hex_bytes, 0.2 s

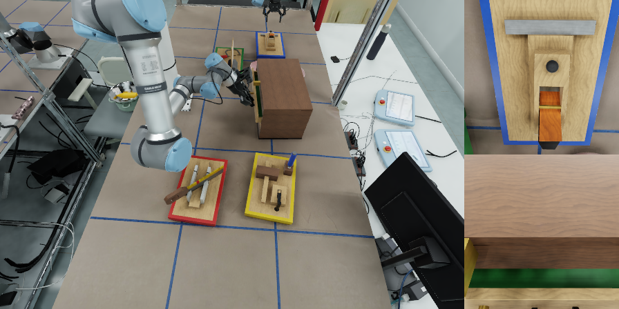R 113 859 934, 62 79 1, 2 0 -100, 37. L 291 812 1668, -2 90 -44, 100 0 -3, 87. Camera 1006, 1 82 57, 100 -1 0

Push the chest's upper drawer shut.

8287FE82080080080095D800800800800800800005
